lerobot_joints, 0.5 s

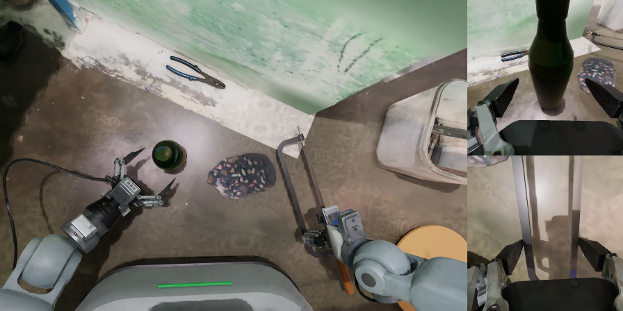R joints -23 19 -88 106 87 -11 28, 129 -336 53, 7 3 -100, 30 -95 -1, 86. L joints 94 -61 -14 -94 -5 -9 21, 304 86 136, 63 -63 -45, -71 -71 0, 101. Camera 302 -2 880, 3 -12 -99, 0 -99 12
{"right_j1.pos": -22.7, "right_j2.pos": 19.3, "right_j3.pos": -88.1, "right_j4.pos": 106.0, "right_j5.pos": 86.6, "right_j6.pos": -10.5, "right_j7.pos": 28.3, "right_grip.pos": 85, "left_j1.pos": 93.5, "left_j2.pos": -61.3, "left_j3.pos": -13.5, "left_j4.pos": -94.3, "left_j5.pos": -5.4, "left_j6.pos": -9.0, "left_j7.pos": 20.5, "left_grip.pos": 100}

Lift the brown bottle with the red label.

{"right_j1.pos": -30.4, "right_j2.pos": 15.7, "right_j3.pos": -82.0, "right_j4.pos": 99.5, "right_j5.pos": 97.3, "right_j6.pos": -3.3, "right_j7.pos": 22.6, "right_grip.pos": 45, "left_j1.pos": 88.1, "left_j2.pos": -64.7, "left_j3.pos": -10.8, "left_j4.pos": -91.4, "left_j5.pos": -3.6, "left_j6.pos": -6.5, "left_j7.pos": 20.1, "left_grip.pos": 59}
